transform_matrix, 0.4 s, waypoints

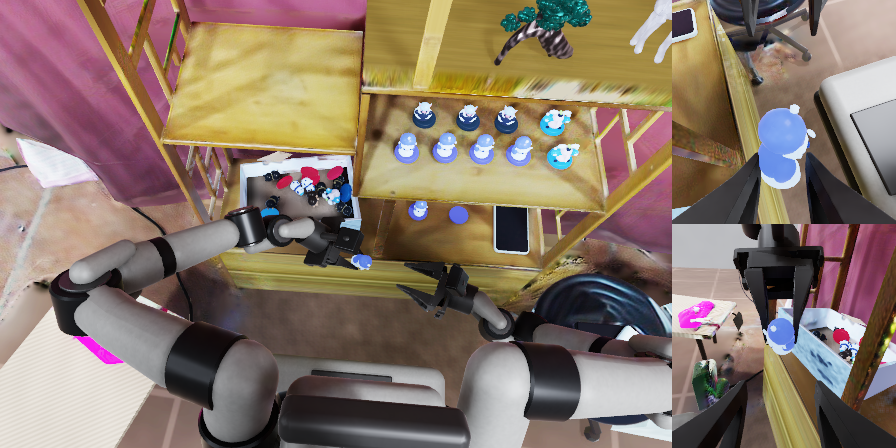R 295 -88 174, 32 95 -6, 95 -31 9, 43. L 329 13 160, -17 -75 -65, -94 31 -12, 28. Camera -28 40 1135, 41 1 -91, 6 -100 1
right matrix: -0.063 0.945 0.320 0.295 0.084 -0.315 0.945 -0.088 0.994 0.086 -0.060 0.174; gripper: 0.043
left matrix: -0.287 -0.944 -0.165 0.329 -0.590 0.310 -0.745 0.013 0.754 -0.116 -0.646 0.160; gripper: 0.028

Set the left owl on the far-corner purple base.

right matrix: -0.066 0.950 0.305 0.295 0.080 -0.300 0.951 -0.077 0.995 0.087 -0.056 0.174; gripper: 0.042
left matrix: -0.258 -0.952 -0.168 0.321 -0.579 0.291 -0.761 0.003 0.773 -0.099 -0.626 0.160; gripper: 0.023
